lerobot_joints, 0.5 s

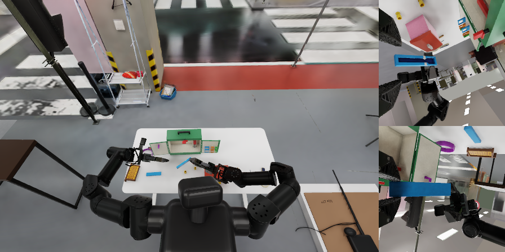R joints -77 -53 121 -119 38 18 -32, 401 39 233, 42 91 1, -16 6 98, 26. L joints -43 66 -45 -87 83 60 -66, 382 187 249, -6 -98 -17, -41 -13 90, 57. Camera -114 14 1263, 62 3 -79, 2 -100 -2
{"right_j1.pos": -76.9, "right_j2.pos": -53.2, "right_j3.pos": 121.3, "right_j4.pos": -118.9, "right_j5.pos": 38.1, "right_j6.pos": 17.6, "right_j7.pos": -31.7, "right_grip.pos": 27, "left_j1.pos": -43.4, "left_j2.pos": 65.7, "left_j3.pos": -45.4, "left_j4.pos": -87.3, "left_j5.pos": 83.2, "left_j6.pos": 60.4, "left_j7.pos": -65.6, "left_grip.pos": 60}

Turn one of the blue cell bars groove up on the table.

{"right_j1.pos": -77.2, "right_j2.pos": -52.7, "right_j3.pos": 121.2, "right_j4.pos": -113.6, "right_j5.pos": 42.7, "right_j6.pos": 16.2, "right_j7.pos": -39.4, "right_grip.pos": 0, "left_j1.pos": -42.8, "left_j2.pos": 64.5, "left_j3.pos": -46.2, "left_j4.pos": -86.4, "left_j5.pos": 83.1, "left_j6.pos": 60.0, "left_j7.pos": -68.0, "left_grip.pos": 60}
